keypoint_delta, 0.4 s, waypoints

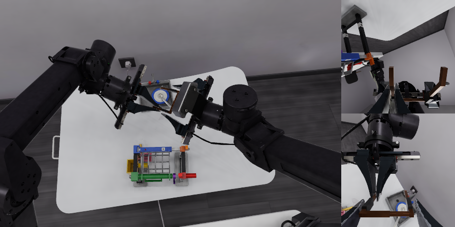R 2 504 235, -84 30 46, 38 -29 88, 73. L -36 528 226, 84 51 -20, 38 -29 88, 5. Camera 743, 0 93 37, 100 0 0

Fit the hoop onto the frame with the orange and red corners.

R500501501516487534486511464 L500500500498501497502498505
